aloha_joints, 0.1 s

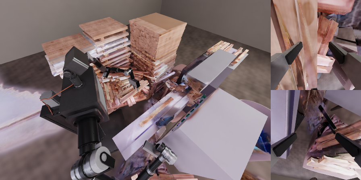R joints 122 -57 -92 -115 52 143 -14, 310 -432 54, -6 1 -100, 64 -77 -5, 82. L joints -106 -66 137 -117 -31 92 -78, 448 255 -65, 14 -24 -96, 36 -89 28, 56. Camera 184 -451 930, 20 56 -80, 94 -34 0
[-1.847, -1.155, 2.383, -2.045, -0.539, 1.613, -1.355, 0.68, 2.132, -0.988, -1.612, -2.004, 0.904, 2.491, -0.243, 1.00]

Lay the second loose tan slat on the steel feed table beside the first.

[-1.832, -1.160, 2.384, -2.021, -0.527, 1.586, -1.349, 0.68, 2.132, -0.988, -1.612, -2.004, 0.904, 2.491, -0.243, 1.00]
